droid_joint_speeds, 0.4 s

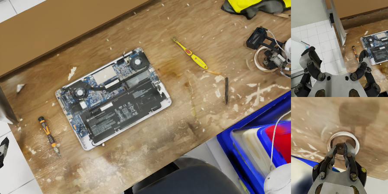R joints -52 -3 25 -81 -17 -24 39, 312 -559 14, 19 8 -98, 41 -91 0, 20. L joints 87 -74 -113 -118 56 -24 -64, 465 352 220, 82 -20 -54, -25 -97 -1, 120. Camera 212 -17 1142, 16 -9 -98, -48 -88 0

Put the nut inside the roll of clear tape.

[0.03, 0.11, 0.03, -0.11, 0.07, -0.01, 0.07, 0.83, 0.00, 0.00, 0.00, 0.00, 0.00, 0.00, 0.00, 0.00]
